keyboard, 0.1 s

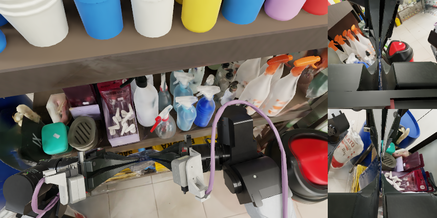R -13 498 154, -98 18 -5, -15 -57 81, 2. L -58 489 141, 98 -18 4, 13 46 -88, 3. Camera 816, 2 87 49, 100 -2 0

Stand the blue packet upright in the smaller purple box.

R> z37 L> x3
